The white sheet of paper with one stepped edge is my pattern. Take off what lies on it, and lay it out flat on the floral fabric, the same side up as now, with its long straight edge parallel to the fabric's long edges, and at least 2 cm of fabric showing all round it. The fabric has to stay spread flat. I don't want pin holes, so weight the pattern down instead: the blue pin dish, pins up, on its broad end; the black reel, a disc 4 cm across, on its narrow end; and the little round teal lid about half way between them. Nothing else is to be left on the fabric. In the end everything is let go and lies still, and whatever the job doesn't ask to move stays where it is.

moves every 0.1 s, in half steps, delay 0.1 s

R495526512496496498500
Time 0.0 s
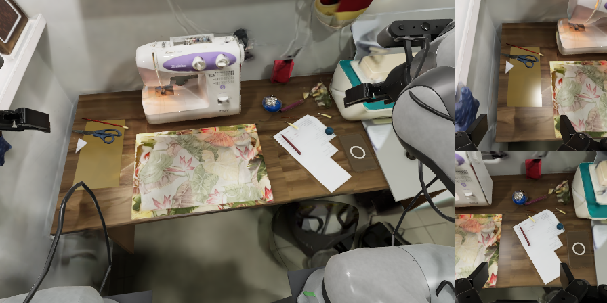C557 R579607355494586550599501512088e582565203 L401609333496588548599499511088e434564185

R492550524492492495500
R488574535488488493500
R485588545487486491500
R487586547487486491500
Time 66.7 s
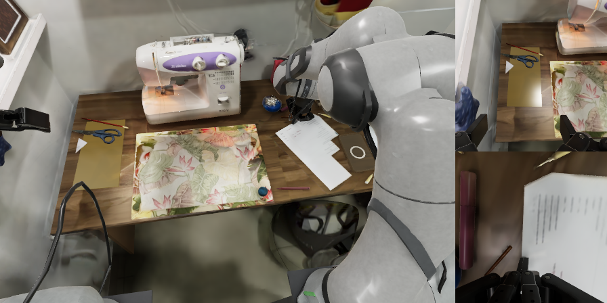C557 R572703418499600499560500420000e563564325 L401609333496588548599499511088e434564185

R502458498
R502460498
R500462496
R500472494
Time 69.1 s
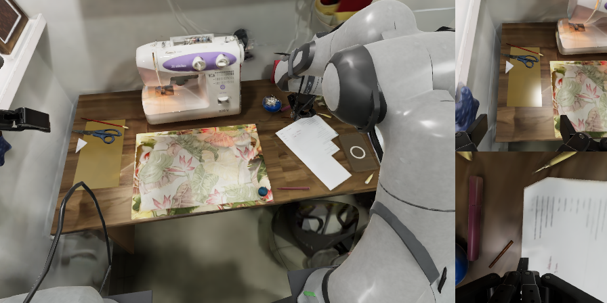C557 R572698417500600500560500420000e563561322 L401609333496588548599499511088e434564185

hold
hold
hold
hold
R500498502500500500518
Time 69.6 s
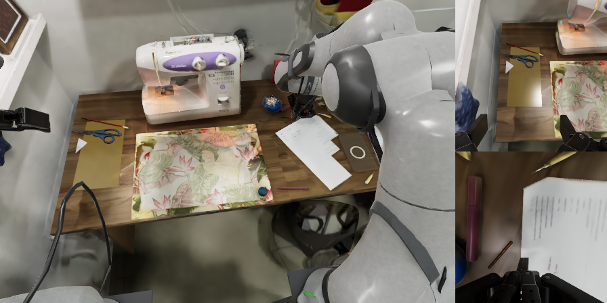C557 R572698417500600500560500420000e563561322 L401609333496588548599499511088e434564185

R500498502500500500518
R500498502500500500516
R500498502500500500506
hold
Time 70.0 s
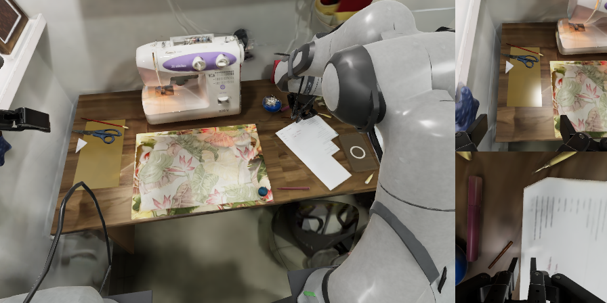C557 R572698417500600500560500420018e563562322 L401609333496588548599499511088e434564185

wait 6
R510506503500504500500
R518510505500508500500
R524514508500512500500
R523512510500510500500
R517516509500508502500
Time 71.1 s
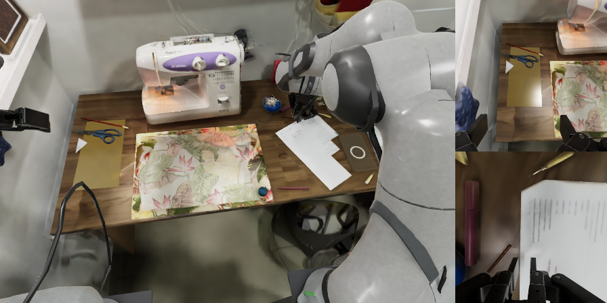C557 R574699418501600500558499418018e563562323 L401609333496588548599499511088e434564185

R510518507
R504520506
R500522506
R498522506
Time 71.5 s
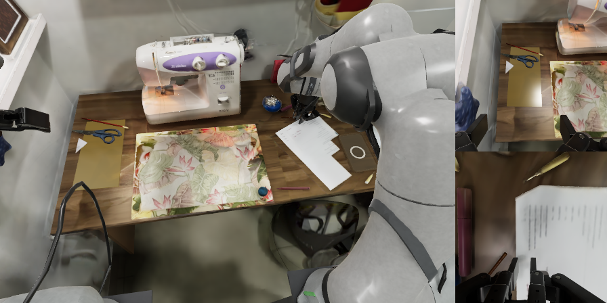C557 R576701418501600499557498418018e564564324 L401609333496588548599499511088e434564185

R497516508
R495512508
R495506508
R496504506
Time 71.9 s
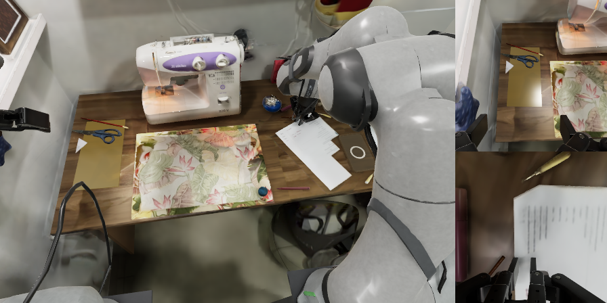C557 R576703418502600499556498418018e563565325 L401609333496588548599499511088e434564185

R496502506
R496502506
R496502504
R498502502
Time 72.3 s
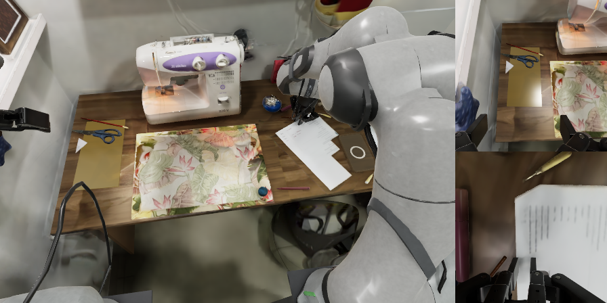C557 R576703419501600499555499417018e564565325 L401609333496588548599499511088e434564185

hold
hold
hold
hold
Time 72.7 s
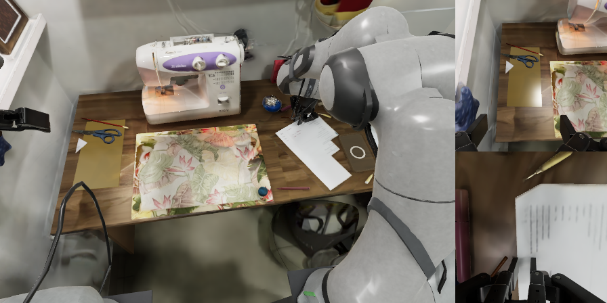C557 R576703419500600500555500416018e564565325 L401609333496588548599499511088e434564185

hold
R500506502
R500510502
R500516504
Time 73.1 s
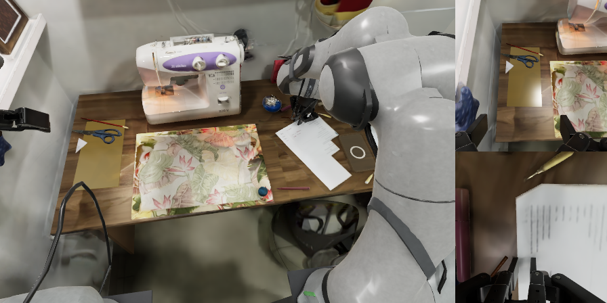C557 R576703419500600500555500417018e564565326 L401609333496588548599499511088e434564185

R500518504
R502514504
R502510504
R502508504500500498482
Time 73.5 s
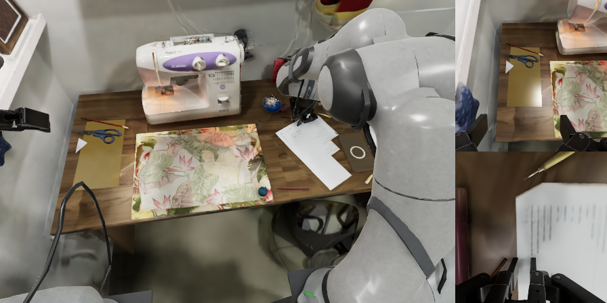C557 R576705419499600500555500417018e564566326 L401609333496588548599499511088e434564185

R502508504500500498482
R502510502500500498484
R504510498498500498492
R502510498498500498492
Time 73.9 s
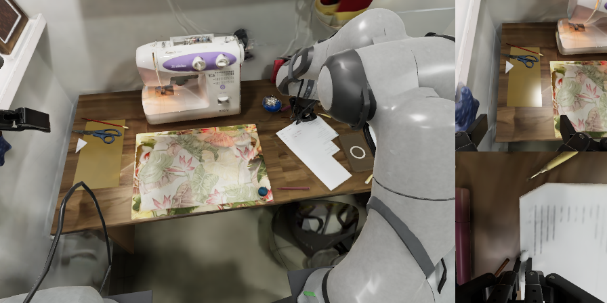C557 R575705420499600500556500417008e564566326 L401609333496588548599499511088e434564185

R502508498500500498492
R502508498
R502508498
R502508498
R502508498
R502508498
R502508498
R502508498
R502508498
R502508498
R502508498
R502508498
R502508498
R502508498
R502508498
R502508498
R502508498
R502508498
R502490498
R502470498
R502456498
R502442498
R502444494
R501450488
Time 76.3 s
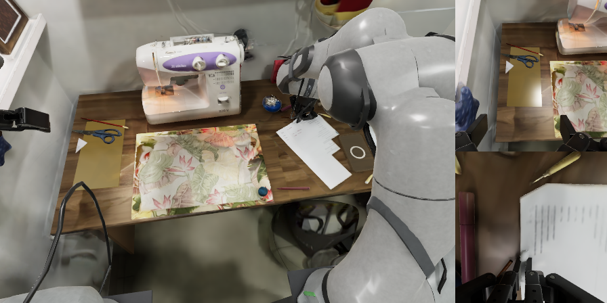C557 R576703421500600501556501417008e564566326 L401609333496588548599499511088e434564185

R499458482
R497466478494500500492
R497472480
R497480482
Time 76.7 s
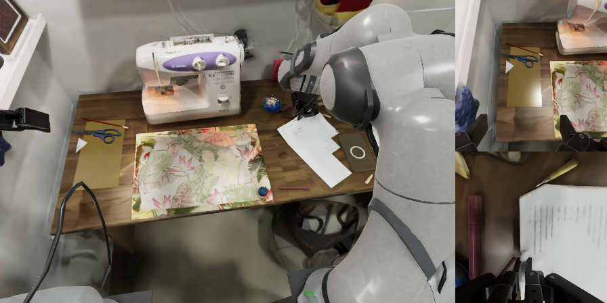C557 R576699421500600501556501417008e564564324 L401609333496588548599499511088e434564185

R499490486
R501498490
R500504494
R500506500
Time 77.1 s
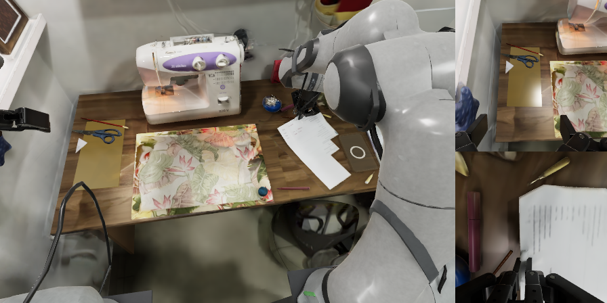C557 R576697419500600500556500417008e564562323 L401609333496588548599499511088e434564185

R500504502
R500502506
R500502506
R500502506
R500502506
R502502506
R502502506
R502502506
R483500491502490500492
R463496477502480500492
R441494460502466500492
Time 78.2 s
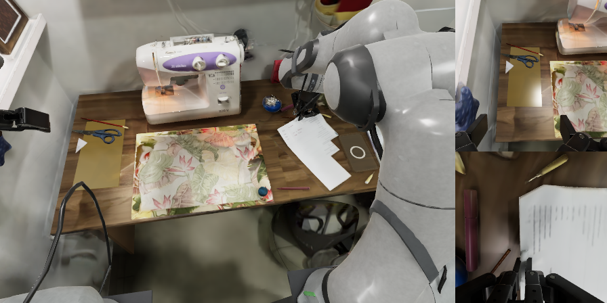C557 R575697418500600499556499417008e564562322 L401609333496588548599499511088e434564185

R424490445502458500492
R434486445502462502492
R432486441502460502492
R432486441502456502492
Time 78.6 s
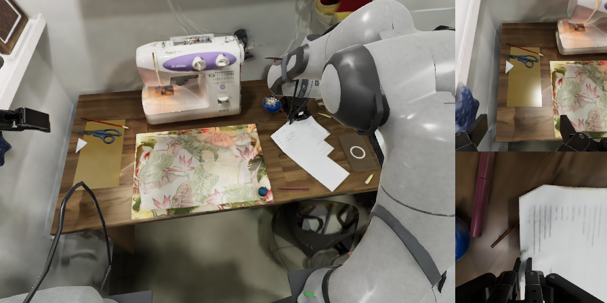C557 R565697413501600499569499428008e561559319 L401609333496588548599499511088e434564185

R443488448502462502492
R435490448502460502492
R431492449502458502492
R437492454502460502492
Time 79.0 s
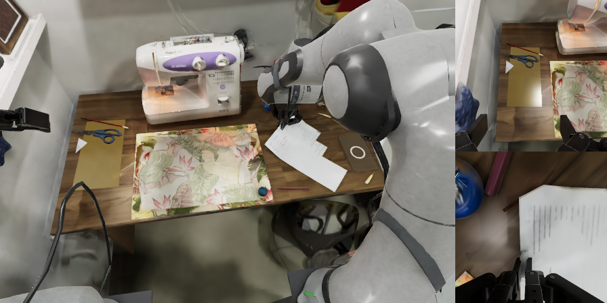C557 R555697407501600499581498442008e560556315 L401609333496588548599499511088e434564185

R429492455502460502492
R425492455502460502492
R431492459502464502492
R427492459502464502492
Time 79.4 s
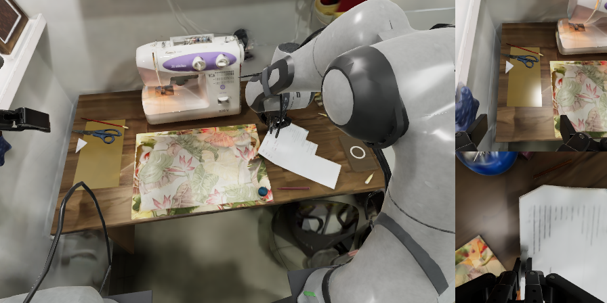C557 R543697401501600499590498457008e558554313 L401609333496588548599499511088e434564185

R424492461502464502492
R432494465502468502492
R428494465502470502492
R424494465504470502492
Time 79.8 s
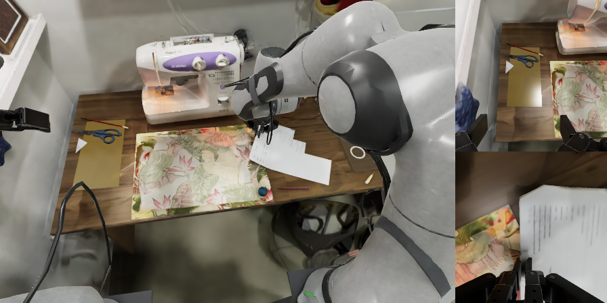C557 R530697395501600498596498473008e555553310 L401609333496588548599499511088e434564185

R430494467504472502492
R426494465502474502492
R424492465502474502492
R432492469502476502492
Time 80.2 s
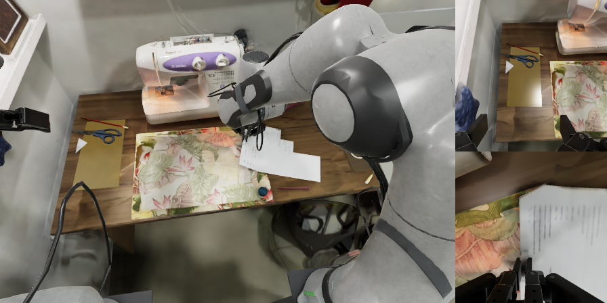C557 R519697391501600499599499483008e552553309 L401609333496588548599499511088e434564185

R426492469502478502492
R422492471502478502492
R428494475502482502492
R423494477502482502492
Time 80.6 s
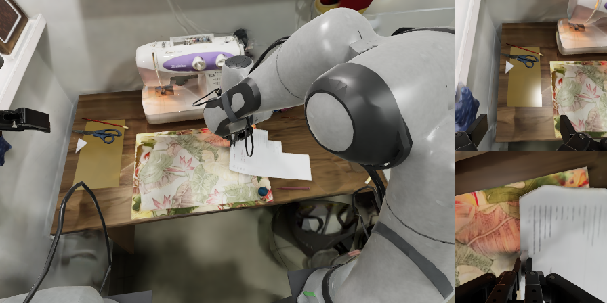C557 R506696385501600499600499495008e549553307 L401609333496588548599499511088e434564185

R417494478502484502492
R423496483502486502492
R419498481500488500492
R415502480500488500492
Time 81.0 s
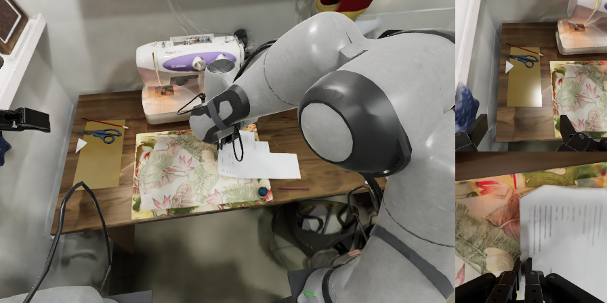C557 R495695380500600500600500503008e546553305 L401609333496588548599499511088e434564185

R421506483498490500492
R417508480498492498492
R415510480496492498492
R423510483496494498492
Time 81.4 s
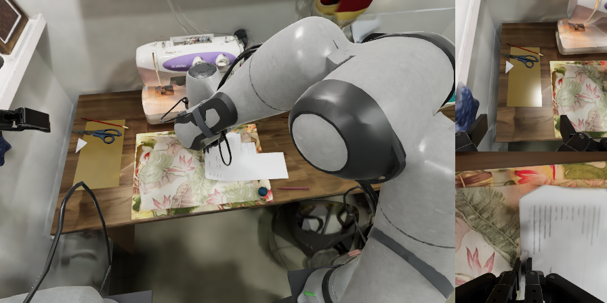C557 R484695376499600501600501508008e543554304 L401609333496588548599499511088e434564185

R417510482496494498492
R415510482496494496492
R421510485496494496492
R415514484
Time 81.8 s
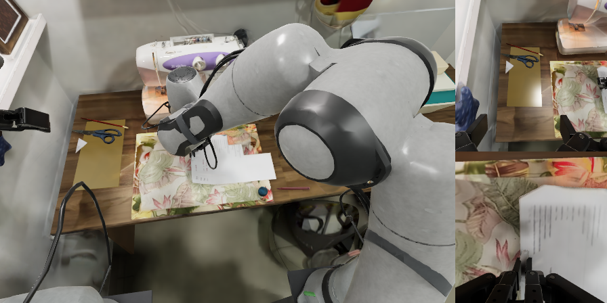C557 R472695372499600501599501512008e538557304 L401609333496588548599499511088e434564185

R413518486
R419518488
R424520491
R432518495
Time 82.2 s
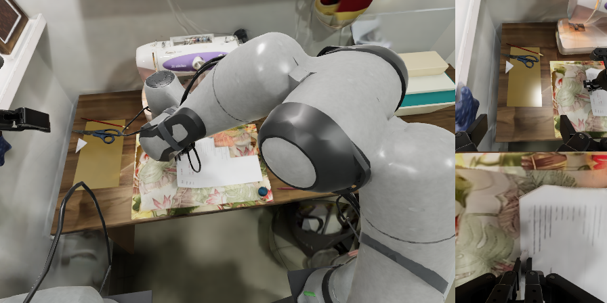C557 R460695369499600501599501513008e533560304 L401609333496588548599499511088e434564185

R442518498
R452516501
R460514501
R470514502496502498492
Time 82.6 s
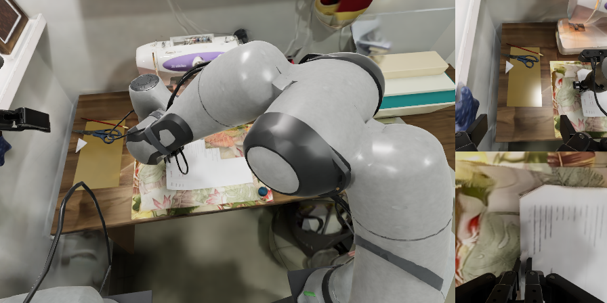C557 R452697367499600501599501513008e529564304 L401609333496588548599499511088e434564185

R478516503
R484520503
R486524501
R486526501
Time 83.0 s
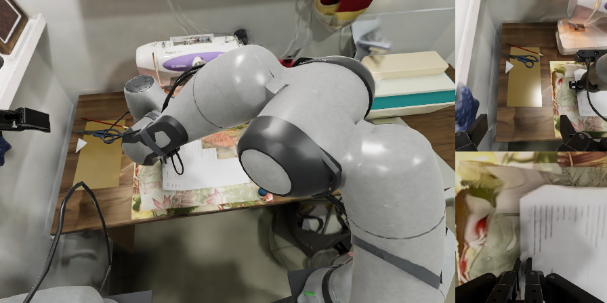C557 R449698367499600501599501513008e527566305 L401609333496588548599499511088e434564185

R486526499
R488522501
R490516501
R492510503
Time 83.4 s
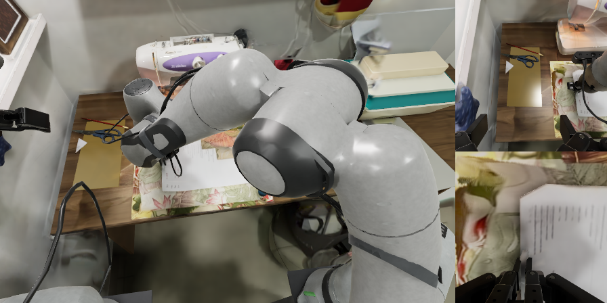C557 R448700367499600500599501513008e526567306 L401609333496588548599499511088e434564185

R494508504
R494508504
R494508502
R496508502
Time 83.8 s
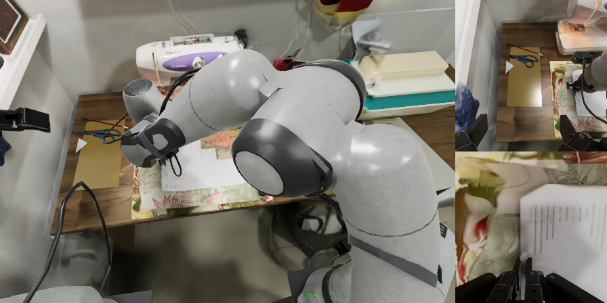C557 R448701367499600500599501513008e526568306 L401609333496588548599499511088e434564185

R498506500
hold
hold
hold
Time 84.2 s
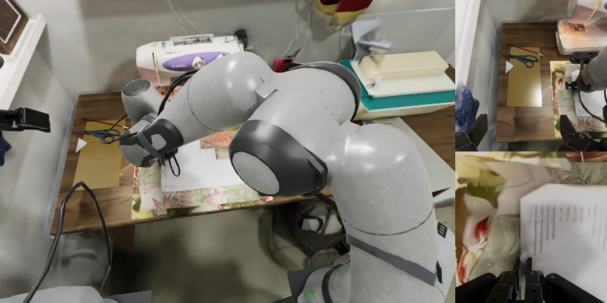C557 R447702367500600500599500513008e525569306 L401609333496588548599499511088e434564185

hold
hold
R502498500500502500516
R502498500500502500516
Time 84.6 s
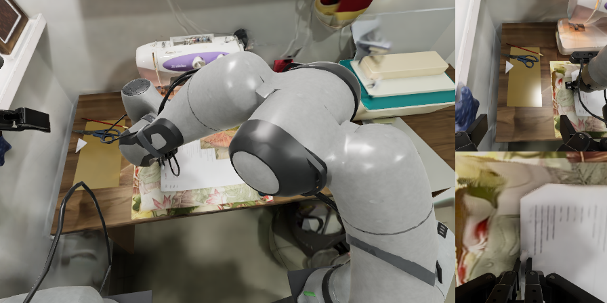C557 R447702367500600499599500512008e525569307 L401609333496588548599499511088e434564185

R502498500500500500516
R500498498500500500506
hold
hold
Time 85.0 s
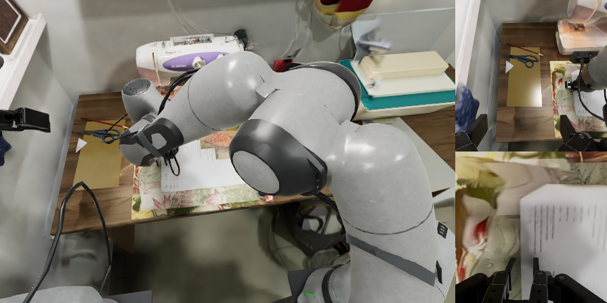C557 R447702367500600499599500512024e525569307 L401609333496588548599499511088e434564185

hold
hold
hold
hold
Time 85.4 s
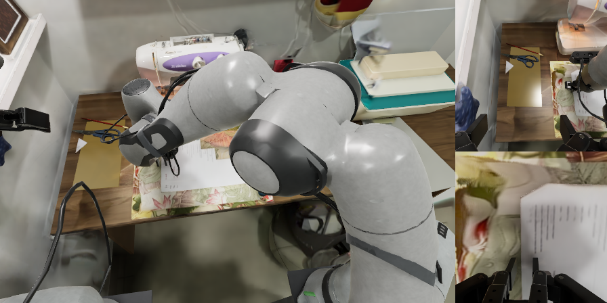C557 R447702367500600499599500512024e526569307 L401609333496588548599499511088e434564185

hold
R504476500
R504452500
R532446508
R559446516502500500500
R573458515
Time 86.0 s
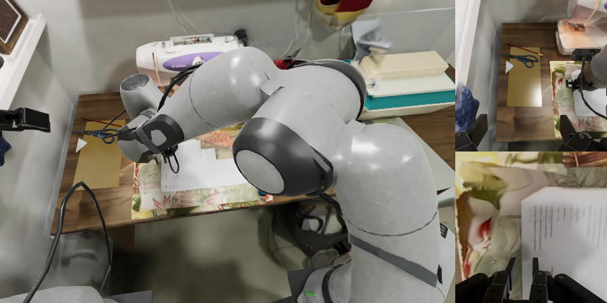C557 R448696369500600500599500511024e528566306 L401609333496588548599499511088e434564185

R593476514502496500500
R603486511504494500500
R603492511504494502500
R603494515506494504500
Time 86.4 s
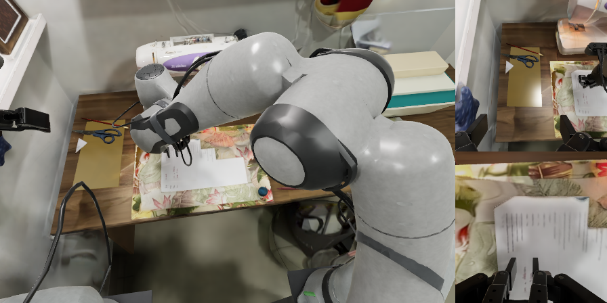C557 R459693372501600499599499510024e533562306 L401609333496588548599499511088e434564185

R603494517506494504500
R597492517508494505500
R597490517508494505540
R597490517508494507540
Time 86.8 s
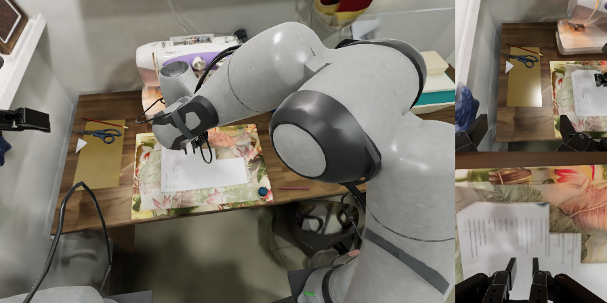C557 R474693376502600500599498510025e539558305 L401609333496588548599499511088e434564185

R595490516508494507540
R597490519508494507540
R599490519508494507540
R595490516508494507534
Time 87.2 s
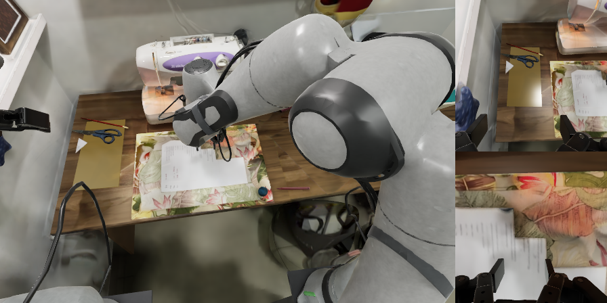C557 R487693379501600502599499511059e544554305 L401609333496588548599499511088e434564185

R595490516508494507524
R595488518508494507515
R591488518508496507505
R591488518508496507500
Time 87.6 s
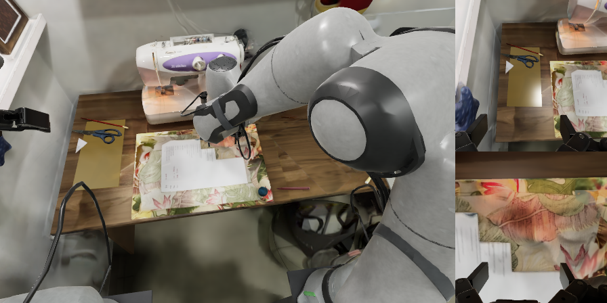C557 R502693383501600503599499512088e550551304 L401609333496588548599499511088e434564185

R591490518508496507500
R587490518508496507500
R589490520508496507500
R589490522508496507500
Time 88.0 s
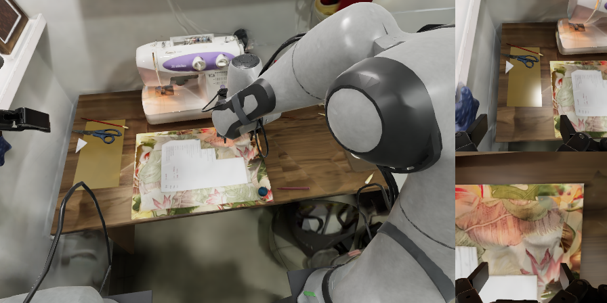C557 R515692386501600504599498512088e555550304 L401609333496588548599499511088e434564185

R587490524508496507500
R586490530508496507500
R584490534508494507500
R580490535508494507500
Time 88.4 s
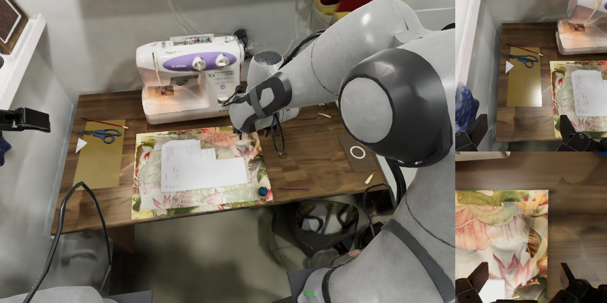C557 R531692391501600505599498513088e559549305 L401609333496588548599499511088e434564185

R577490543510494507500
R575490551510494507500
R570490555510494507500
R563492570508494507500
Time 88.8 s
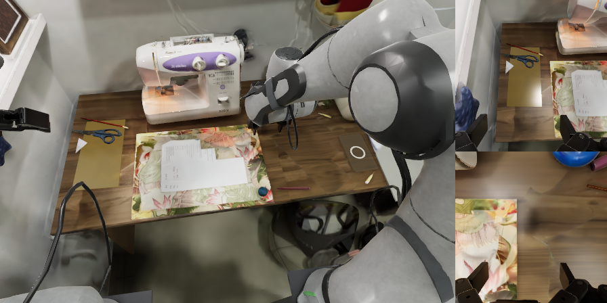C557 R543691396500600506599499515088e563549306 L401609333496588548599499511088e434564185

R556494584508492505500
R548500589508492505500
R533508598504490502500
R521512604502490502500
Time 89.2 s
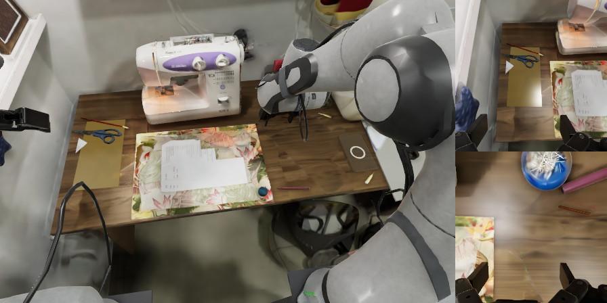C557 R552689407499600510599500517088e566551310 L401609333496588548599499511088e434564185

R511514607500490502500
R502514612500490502500
R496516614500490504500
R492516614502490504500
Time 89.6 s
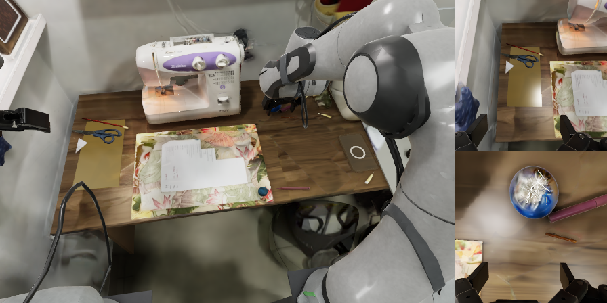C557 R554689418499600509598499520088e566555316 L401609333496588548599499511088e434564185

R491518606502490504500
R492520594502490504500
R490520582500490504500
R491518570500492504500
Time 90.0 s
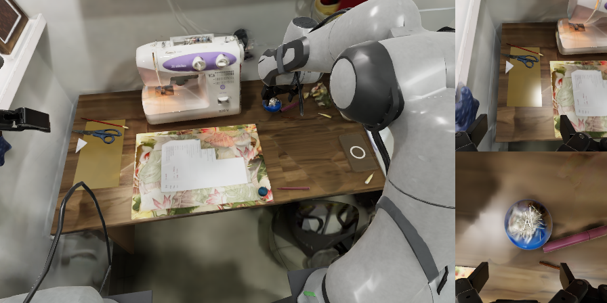C557 R554689431499600510597499523088e565562323 L401609333496588548599499511088e434564185

R492516560500492504500
R491514547502494504500
R492518536502494504500
R492522528502494504500
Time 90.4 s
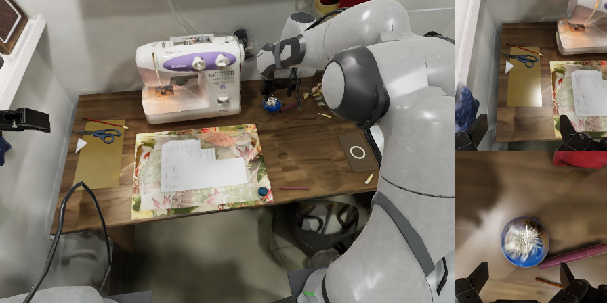C557 R553690437499600510597498524088e565567327 L401609333496588548599499511088e434564185

R493526522500494504500
R495526520500494504500
R495528520500496504500
R495524520502496504500
